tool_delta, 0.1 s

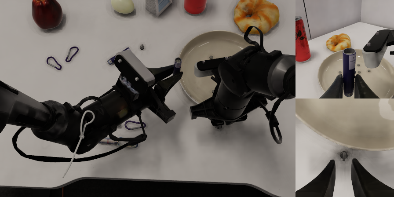R 139 671 252, 1 100 0, 99 -1 16, 18. L 36 582 314, 76 24 61, 63 0 -78, 12. Camera 715, -2 91 41, 100 2 0

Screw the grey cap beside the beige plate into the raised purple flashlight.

R497501502500499500501 L500500500500500500488
